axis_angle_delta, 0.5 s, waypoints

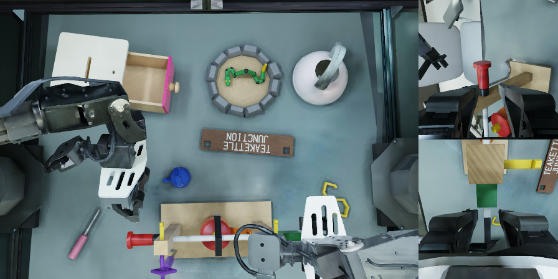R -91 -179 210, 1 1 -100, 100 1 1, 27. L -45 122 211, -74 3 -68, 68 -3 -74, 23. Camera 2 -8 858, 12 0 -99, -1 -100 0

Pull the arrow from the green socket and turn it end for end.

right position: -0.1 -0.1 -0.3; rotation: -0.88 -0.45 -0.15 0.5; gripper: 2.8
left position: -1.8 0.1 -0.9; rotation: 0.17 0.62 0.76 4.4; gripper: 2.4
